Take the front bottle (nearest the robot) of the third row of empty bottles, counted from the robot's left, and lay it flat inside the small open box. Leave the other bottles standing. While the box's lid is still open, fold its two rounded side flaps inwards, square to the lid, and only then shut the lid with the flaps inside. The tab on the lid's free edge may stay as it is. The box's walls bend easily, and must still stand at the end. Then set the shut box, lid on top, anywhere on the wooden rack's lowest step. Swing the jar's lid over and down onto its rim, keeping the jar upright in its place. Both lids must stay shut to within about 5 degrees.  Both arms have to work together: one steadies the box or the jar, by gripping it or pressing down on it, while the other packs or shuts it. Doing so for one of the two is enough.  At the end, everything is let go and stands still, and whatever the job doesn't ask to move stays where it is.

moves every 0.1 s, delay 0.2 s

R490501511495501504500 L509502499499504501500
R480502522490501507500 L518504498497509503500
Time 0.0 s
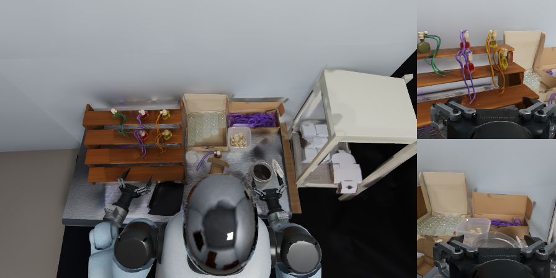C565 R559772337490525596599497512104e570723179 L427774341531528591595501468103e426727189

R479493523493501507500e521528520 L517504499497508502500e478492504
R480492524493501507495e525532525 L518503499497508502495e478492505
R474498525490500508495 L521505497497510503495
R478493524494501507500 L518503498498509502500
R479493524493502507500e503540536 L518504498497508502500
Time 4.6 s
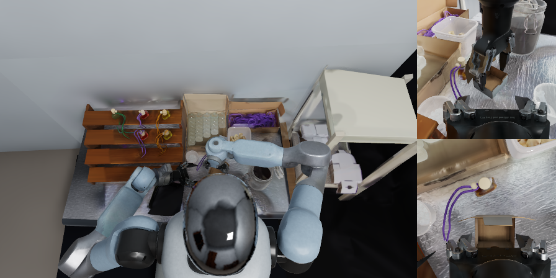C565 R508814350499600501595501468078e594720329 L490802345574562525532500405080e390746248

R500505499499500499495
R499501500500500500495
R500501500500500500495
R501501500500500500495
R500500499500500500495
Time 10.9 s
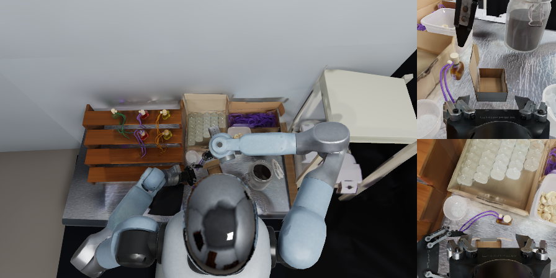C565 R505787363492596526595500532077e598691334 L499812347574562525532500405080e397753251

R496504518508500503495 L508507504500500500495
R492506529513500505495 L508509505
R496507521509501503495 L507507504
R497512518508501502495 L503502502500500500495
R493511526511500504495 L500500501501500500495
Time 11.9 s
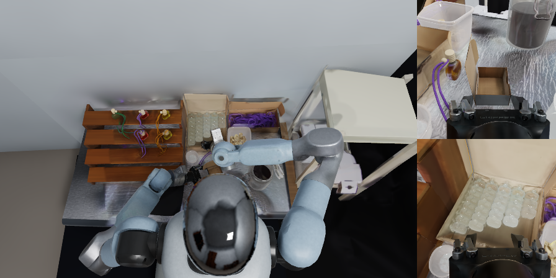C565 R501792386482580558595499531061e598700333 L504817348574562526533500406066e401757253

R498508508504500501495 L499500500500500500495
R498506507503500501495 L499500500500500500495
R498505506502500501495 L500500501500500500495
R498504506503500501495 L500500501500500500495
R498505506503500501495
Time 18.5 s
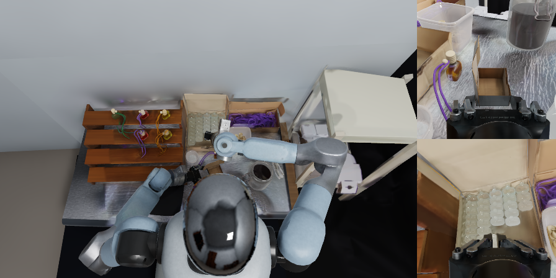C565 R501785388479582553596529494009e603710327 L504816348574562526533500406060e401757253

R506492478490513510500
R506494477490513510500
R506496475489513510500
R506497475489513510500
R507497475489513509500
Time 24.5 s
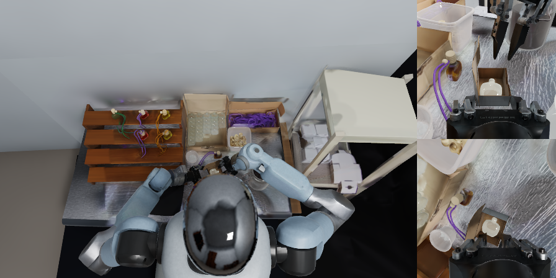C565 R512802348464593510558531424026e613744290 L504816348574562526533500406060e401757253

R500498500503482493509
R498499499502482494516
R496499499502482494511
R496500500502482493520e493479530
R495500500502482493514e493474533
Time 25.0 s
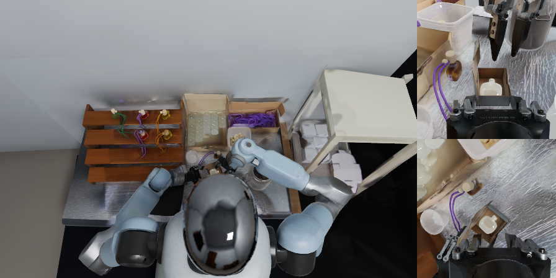C565 R512800347473596504582525448044e611738302 L504816348574562526533500406060e401757253

R496499502503482493524
R495500500502482493517
R494500500502482494527e486481526
R493500501502482494519e486476528
R495501504502482493525
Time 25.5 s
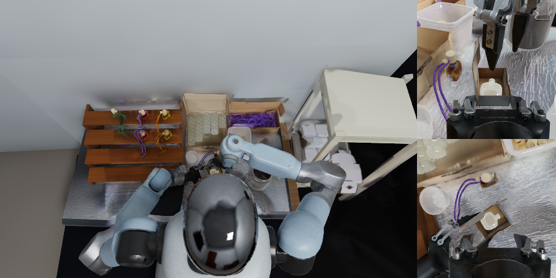C565 R509800346483599500596516478075e605730315 L504816348574562526533500406060e401757253

R493502504502482493516
R495503507501487495510e484479522
R496503508501492497500e489474520
R500503511502495497500
R498504508501495497500
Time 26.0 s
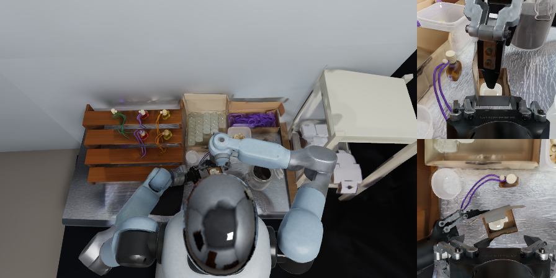C565 R505800347492600499600508506103e598721326 L504816348574562526533500406060e401757253

R497504507500495498500e491481513
R498503508500495498500e491475515
R501502509501496498500
R500502505
R501501501e498494503
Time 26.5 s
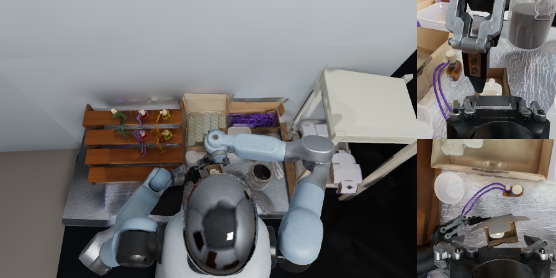C565 R504802351495600499599505514103e594713332 L504816348574562526533500406060e401757253

Re498494503
hold
hold
hold
R501504501
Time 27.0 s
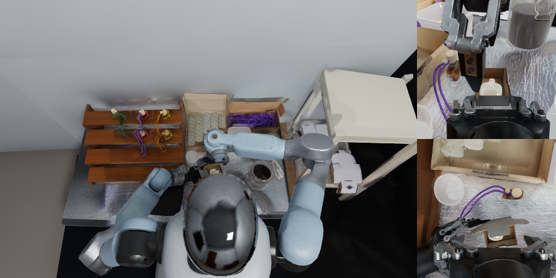C565 R504802352496600500599504515103e594711333 L504816348574562526533500406060e401757253

R503507502
R505505502
R507502501e502486503
R507500499e504483503
R509499497
R509499495
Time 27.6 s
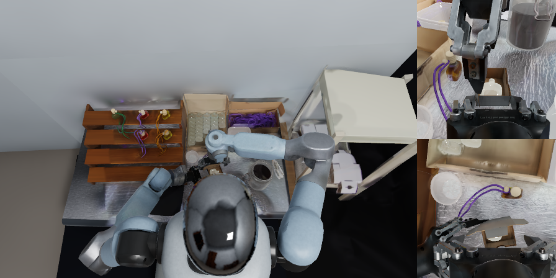C565 R505804352496600499599504515103e595709333 L504816348574562526533500406060e401757253

R510499497
R511499501
R511499503e507489499
R504501506500494501500e503488501
R496501509500488503500
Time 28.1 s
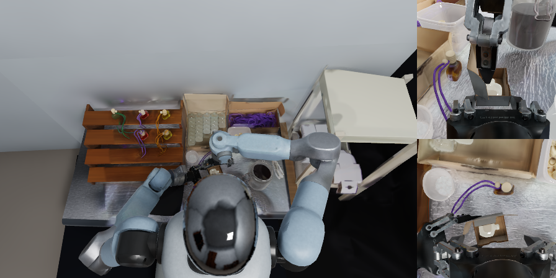C565 R510803350496600499599504515103e598706332 L504816348574562526533500406060e401757253

R497501508500492502500
R499502508500496502500
R498503508500496502500
R499503509499496502500e498492503
R498503508499496502500e497491504
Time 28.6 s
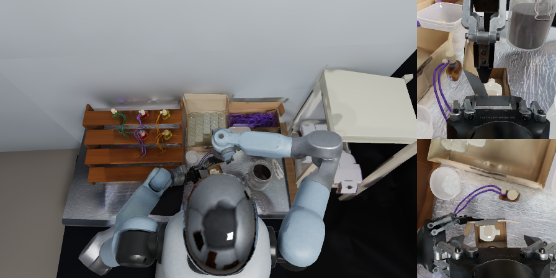C565 R508804353492600498596508528103e598704332 L504816348574562526533500406060e401757253

R499502510500496501500
R499503509500496502500
R500502507500497501500
R501501504e498493502
R500500502e498492502
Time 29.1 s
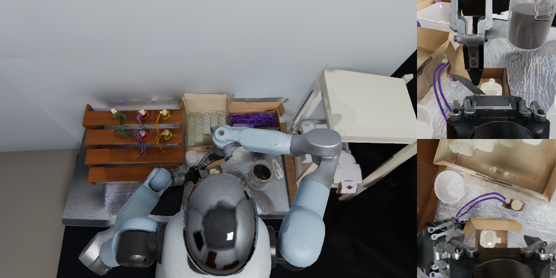C565 R507805356488599496593512535103e598702333 L504816348574562526533500406060e401757253

R501499502
R501500502
hold
hold
hold
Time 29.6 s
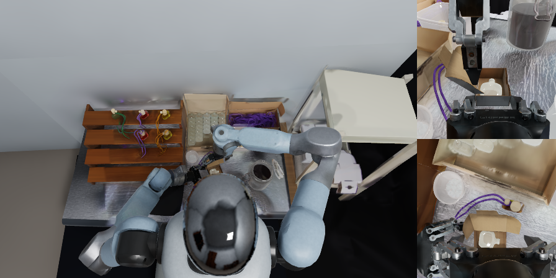C565 R507805357489599496593512535103e597700334 L504816348574562526533500406060e401757253

hold
R502491498500503499500
R503482496501506499500
R501482506502509498500
R499489514501510498500
R498493518501509498500
R500496512501505499500
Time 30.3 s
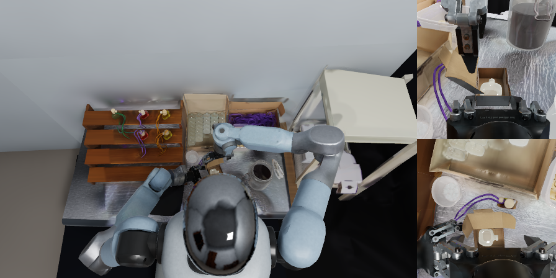C565 R508801358491600498596509526103e597697334 L504816348574562526533500406060e401757253

R499499509501504499500
R499501509500504500500
R498501509500504500500
R498502508500504500500
R498502507500504500500e497510500
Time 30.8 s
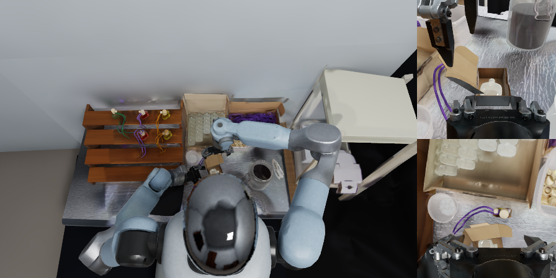C565 R508800363493600499598507516103e595697335 L504816348574562526533500406060e401757253

R499502508500504500500e498511499
R498502508500503500500
R499501505
R499500502
hold
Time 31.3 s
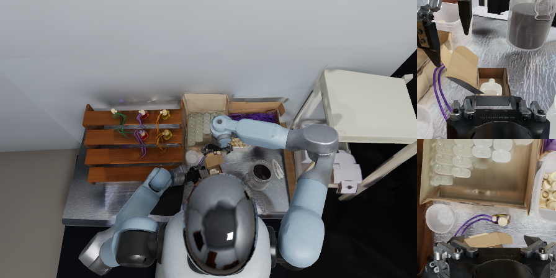C565 R508801367493600499599507511103e594700336 L504816348574562526533500406060e401757253

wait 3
R499504500
R499509500
R499513500
R501514499
R503506494e504510496
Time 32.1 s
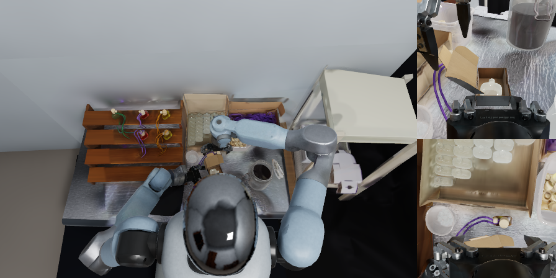C565 R507803367493600500599507510103e593701336 L504816348574562526533500406060e401757253

R505498490e508507495
R504493488
R503492487
R503493487
R503494487
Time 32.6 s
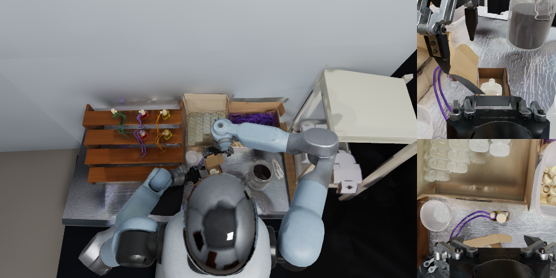C565 R509804364493600499599507510103e596704334 L504816348574562526533500406060e401757253

R504496488
R504497489
R498498494500497501500
R492500499500493501500
R488501502500491501500
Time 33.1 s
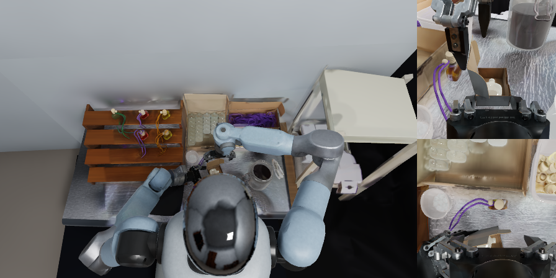C565 R510802359493600499599507511103e599703332 L504816348574562526533500406060e401757253

R489501504500492501500
R494501503500495500500
R500503500500495500500
R503505497500493501500
R504506496500494501500
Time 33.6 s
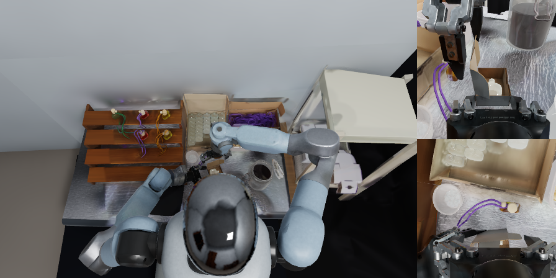C565 R506802359491600498597509523103e596703334 L504816348574562526533500406060e401757253

R503507495499494501500
R502507494499493502500e503494500
R504507495499494501500e503491500
R506503498500497500500
R502501500
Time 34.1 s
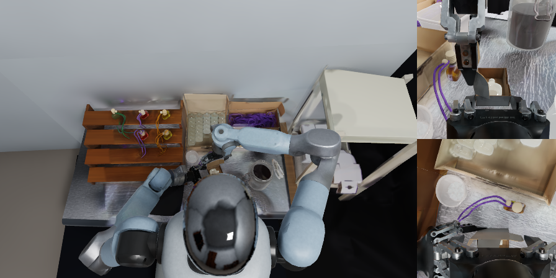C565 R506805357488599496594512533103e597703333 L504816348574562526533500406060e401757253

hold
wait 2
R499501498
R498502496
R496501495
R496501495e496492504
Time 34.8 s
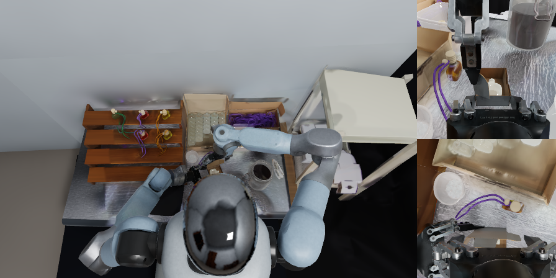C565 R507805357488599496593513535103e598701333 L504816348574562526533500406060e401757253

R497500492499499501500e500490502
R499498489499499502500
R499499491
R497499492
R497500493500500501500e499493501
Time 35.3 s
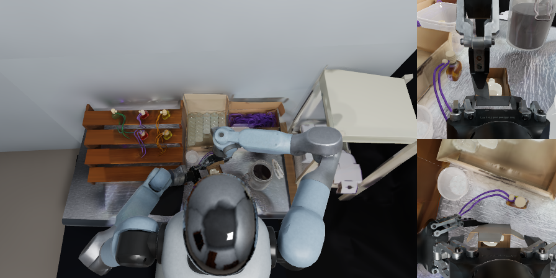C565 R506805354487599495593514535104e597699334 L504816348574562526533500406060e401757253

R497500492e499492502
R500498496500500499494
R501497499501500497494
R502497502502500496488
R501497501502500495488
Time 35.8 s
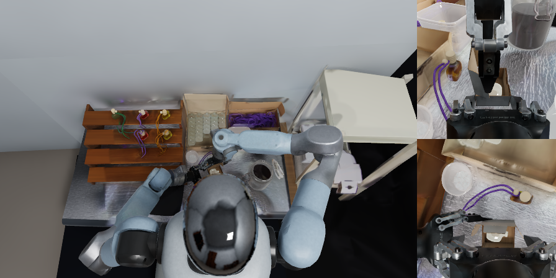C565 R505805352487599496593514535101e597697335 L504816348574562526533500406060e401757253

R502497501501500495488
R502497502501500496488
R503499503501500497488
R501500501501500499488
R501500500500500500488
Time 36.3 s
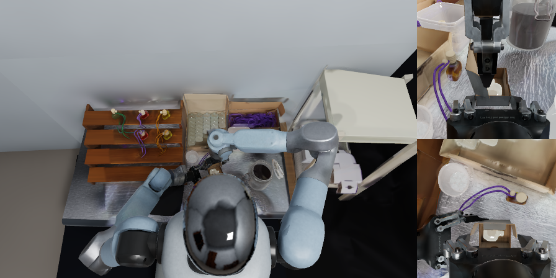C565 R506804352494600498593506535082e593695337 L504816348574562526533500406060e401757253

R501500500500500500488
R501500500500500500490
R500500500500500500494
hold
hold
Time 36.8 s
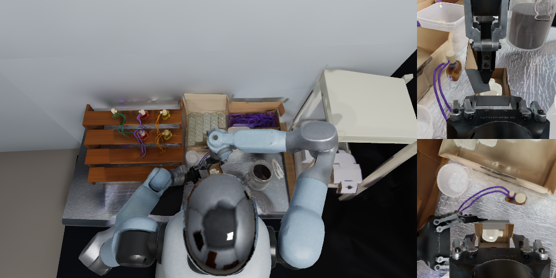C565 R506804353495600498593506535064e593695337 L504816348574562526533500406060e401757253

hold
R500500500500500500512
R500500500500500500512
R500500500500500500509
hold
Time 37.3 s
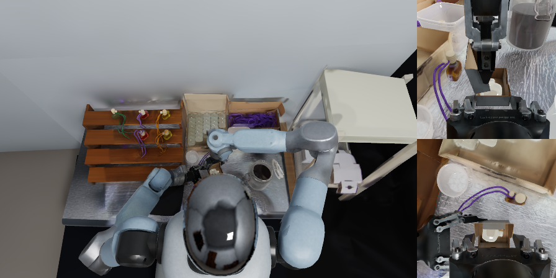C565 R506804353495600498593505535069e593695337 L504816348574562526533500406060e401757253

hold
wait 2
R499483504
R497465508
R493471517501500500494
R492489519501500500494
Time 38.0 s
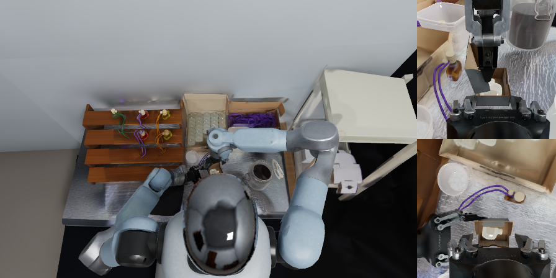C565 R506800353495600497594505535075e592694337 L504816348574562526533500406060e401757253

R493500518500500500488
R493499519500500501488
R495508512500500501488
R498518505500501500488
R504516488500500500491
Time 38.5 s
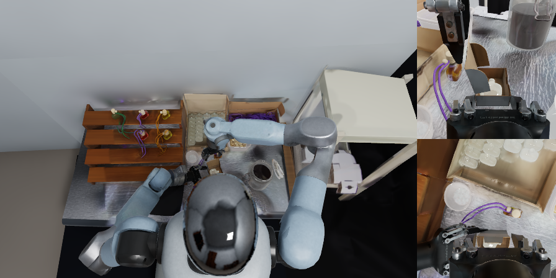C565 R503795361495600498593506536061e590690339 L504816348574562526533500406060e401757253

R508508478500500500494
R509507473
R508510475
R506509483
R503509488e504511497
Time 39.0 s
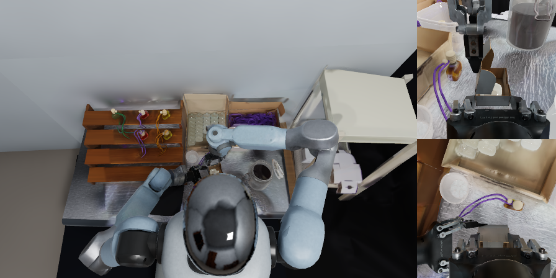C565 R506801355495600499593506535050e592693337 L504816348574562526533500406060e401757253

R503510491
R502511490
R501507493
R501507494
R501507496
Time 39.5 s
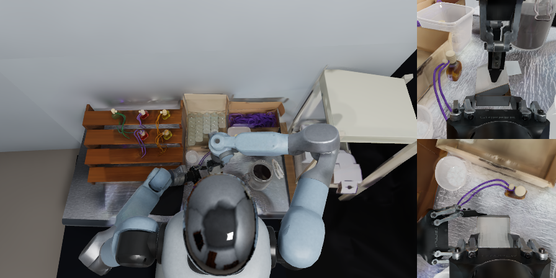C565 R508805350495600498593506535050e595697336 L504816348574562526533500406060e401757253

R502508495
R502507495
R501507495
R501506497
R501503498
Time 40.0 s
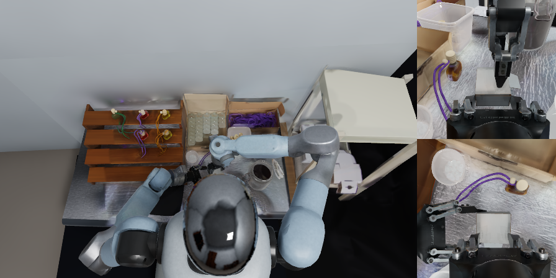C565 R508808348495600498593506535050e595699335 L504816348574562526533500406060e401757253

hold
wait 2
R503487493
R505474488
R504466487501500502500
R506471481501502507500
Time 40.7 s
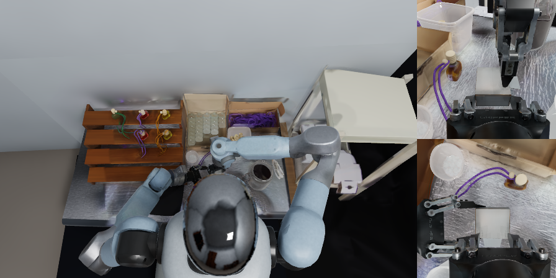C565 R510807345495600498594505535050e598698334 L504816348574562526533500406060e401757253

R510478473501504510500
R510484472500503510500
R508486470500503511500e542507464
R511487469501504513500e547509454
R510489468500504512500
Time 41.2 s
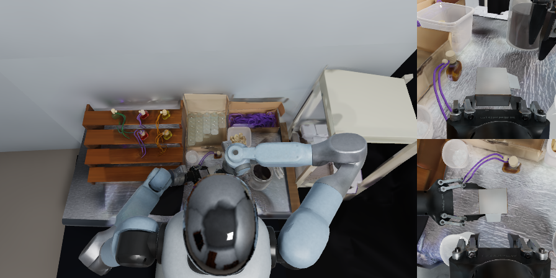C565 R514795335482598500594517530050e614694323 L504816348574562526533500406060e401757253

R514489470500505512506 L497486499500498500500
R518489471500507514506 L493471497500496500500
R515493477499506509500 L495472498501497500500
R518495481499507509500 L493473497501496500500
R523494485501509512500 L489469496501494500500
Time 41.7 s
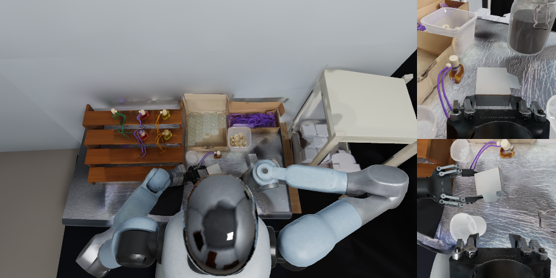C565 R522790322461592505591537521054e634694295 L503810348573562528536499407060e399755250

R521499486499507507500 L491476497501496500500
R520500490499508507500 L485483493501493500500
R526499495500511510500 L474486489500488500500
R525502494499509507500 L479489488500491500500
R524502497499509506505 L478490489500490500500e494480469
